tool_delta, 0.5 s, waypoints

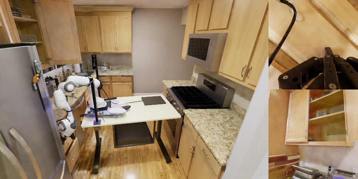R -860 1137 1147, -64 76 9, 47 48 -74, 0. Camera 893, 0 38 92, 100 0 0

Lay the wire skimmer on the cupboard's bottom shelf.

R505483388485520501500
